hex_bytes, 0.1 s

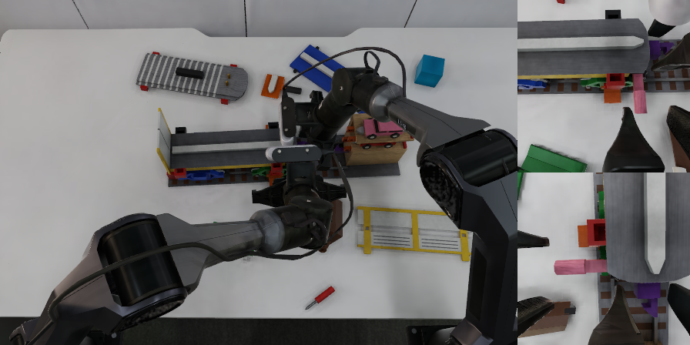R 93 783 384, -26 96 -2, -4 1 100, 48. L 65 754 288, -2 82 57, 100 -1 6, 39. Camera 845, -1 92 38, 100 1 0

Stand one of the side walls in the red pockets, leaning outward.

8007FC80580080080083B85D76378A7E37C881B9AB
